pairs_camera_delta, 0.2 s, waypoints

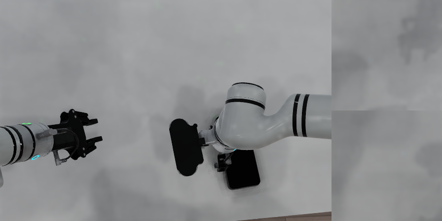R 110 88 908, -1 27 96, -17 -95 26, 56. L -142 40 805, 44 -6 89, -26 -96 6, 29. Camera 924, 0 -27 -96

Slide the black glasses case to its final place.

R: position x=+3 y=+0 z=+0 rotation rx=+0.0 ry=+0.3 rz=-0.1 grip=+1 | L: position x=+0 y=+0 z=+0 rotation rx=+0.1 ry=+0.0 rz=+0.1 grip=+1
